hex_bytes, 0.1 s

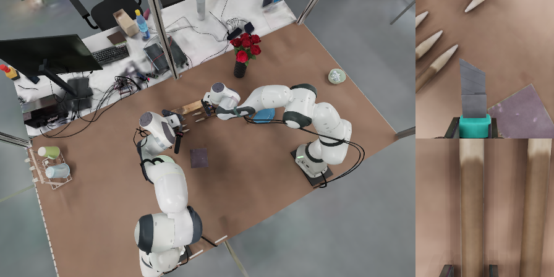R 63 1325 603, 1 100 2, -39 -1 92, 32. L -172 1118 372, 29 95 11, 90 -23 -38, 26. Camera 1343, 0 96 29, 100 0 0

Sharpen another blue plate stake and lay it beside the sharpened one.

7F8802802800800800A38800800800800800800FFE
